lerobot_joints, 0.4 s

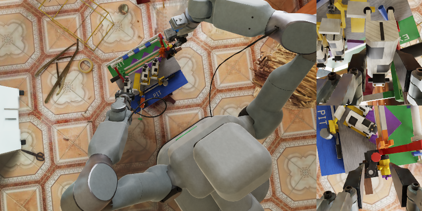R joints 83 61 -131 97 85 -15 -51, 478 -156 535, 5 33 -94, 99 -15 0, 32. L joints 91 68 -38 -129 44 0 5, 434 142 459, 44 -27 -86, 56 83 3, 30. Camera 223 91 1533, 4 -3 -100, -56 -83 0
{"right_j1.pos": 83.4, "right_j2.pos": 61.4, "right_j3.pos": -130.9, "right_j4.pos": 96.5, "right_j5.pos": 84.6, "right_j6.pos": -15.4, "right_j7.pos": -50.7, "right_grip.pos": 32, "left_j1.pos": 90.9, "left_j2.pos": 68.1, "left_j3.pos": -37.8, "left_j4.pos": -129.1, "left_j5.pos": 44.1, "left_j6.pos": -0.4, "left_j7.pos": 5.0, "left_grip.pos": 29}

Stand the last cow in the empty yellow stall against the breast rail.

{"right_j1.pos": 83.4, "right_j2.pos": 61.4, "right_j3.pos": -130.9, "right_j4.pos": 96.5, "right_j5.pos": 84.6, "right_j6.pos": -15.4, "right_j7.pos": -50.7, "right_grip.pos": 32, "left_j1.pos": 95.3, "left_j2.pos": 69.8, "left_j3.pos": -41.8, "left_j4.pos": -126.0, "left_j5.pos": 45.3, "left_j6.pos": -0.6, "left_j7.pos": 4.8, "left_grip.pos": 0}
